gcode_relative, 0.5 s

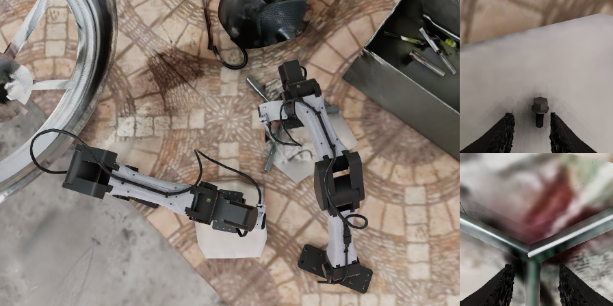R 360 -45 17, 1 -1 -100, 85 53 0, 36. L 40 -7 89, 7 -34 -94, -98 -21 0, 30. Camera 22 -2 1285, 13 6 -99, 37 -93 -1

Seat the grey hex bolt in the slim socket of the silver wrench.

T1 G91 G1 X-1.2 Y-1.8 Z0.0 A-0.3 B0.5 C0.0 S34.8
T2 G91 G1 X1.1 Y-1.3 Z-0.3 A-0.3 B-0.1 C0.2 S28.7
